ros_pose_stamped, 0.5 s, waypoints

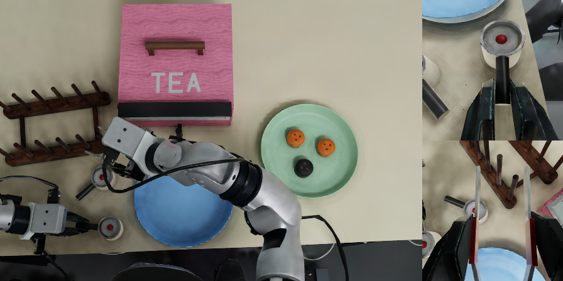R 291 110 135, 27 68 -68, 92 -38 -1, 50. L 170 188 40, -3 -74 -67, -100 3 2, 12. Camera 93 -53 930, 27 1 -96, 4 -100 0
right_pose: {position: {x: 0.2907, y: 0.1102, z: 0.1349}, orientation: {x: -0.764, y: -0.509, z: -0.327, w: 0.226}}
right_gripper: {position: 0.0502}
left_pose: {position: {x: 0.1697, y: 0.1885, z: 0.0404}, orientation: {x: 0.639, y: -0.653, z: 0.278, w: 0.296}}
left_gripper: {position: 0.0117}

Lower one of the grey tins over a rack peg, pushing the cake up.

right_pose: {position: {x: 0.2906, y: 0.1102, z: 0.1349}, orientation: {x: -0.764, y: -0.508, z: -0.327, w: 0.226}}
right_gripper: {position: 0.0471}
left_pose: {position: {x: 0.2636, y: 0.2508, z: 0.1343}, orientation: {x: 0.784, y: -0.497, z: 0.316, w: 0.197}}
left_gripper: {position: 0.0000}
